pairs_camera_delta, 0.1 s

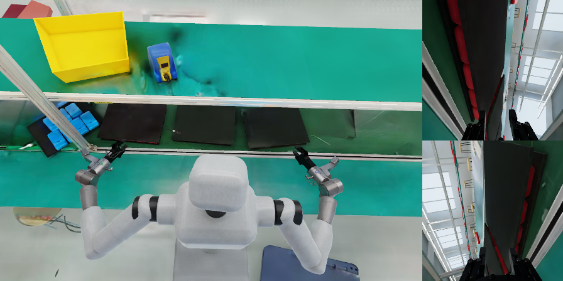R 441 51 1285, -37 -64 67, 2 72 69, 33. L -461 18 1312, 40 -63 67, 4 -72 -70, 34. Camera 1263, 1 -47 -88

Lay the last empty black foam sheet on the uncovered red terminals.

R: rotation rx=+0.0 ry=+0.0 rz=+0.1 grip=+1 | L: position x=-1 y=+12 z=-36 rotation rx=-0.1 ry=-0.3 rz=+0.1 grip=+1
